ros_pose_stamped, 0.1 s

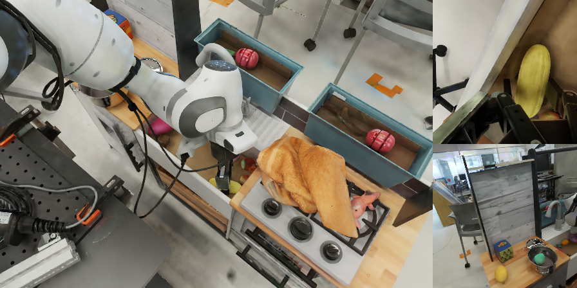R 560 -238 -61, -30 -33 -90, 77 47 -43, 44. Camera 323 -401 766, 34 29 -90, 65 -76 0
pose: {position: {x: 0.5601, y: -0.2375, z: -0.0607}, orientation: {x: -0.467, y: -0.855, z: 0.220, w: 0.055}}
gripper: {position: 0.0437}

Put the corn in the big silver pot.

pose: {position: {x: 0.5638, y: -0.2381, z: -0.0626}, orientation: {x: -0.464, y: -0.858, z: 0.216, w: 0.046}}
gripper: {position: 0.0034}
